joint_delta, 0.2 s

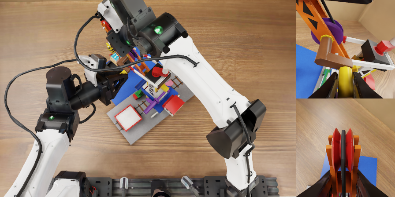R joints 40 121 128 -56 -3 -6, 415 114 284, 47 47 -75, 73 -69 2, 27. L joints -5 65 35 5 47 -11, 312 102 232, 56 -78 -29, -62 -62 48, 16. Camera 29 21 890, 31 1 -95, -1 -100 -1

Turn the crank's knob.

R499492488505491500495 L505506492512491496497
